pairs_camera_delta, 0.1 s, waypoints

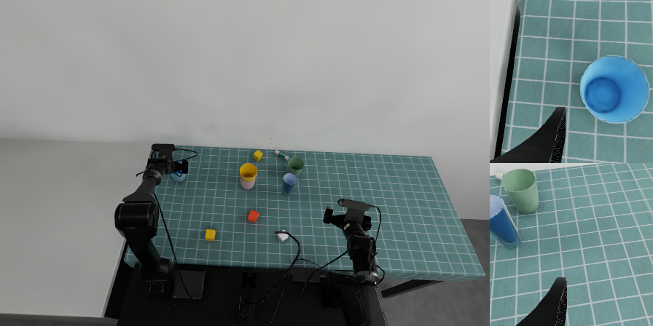R 353 178 945, 13 -24 96, 98 18 -9, 99. L -309 16 1126, -3 2 100, 100 1 3, 100. Camera 1086, 3 -57 -82

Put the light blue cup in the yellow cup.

R: position x=+1 y=+0 z=+1 rotation rx=-0.6 ry=+0.1 rz=-0.1 grip=+1 | L: position x=-1 y=+1 z=+62 rotation rx=+1.2 ry=+0.1 rz=+0.3
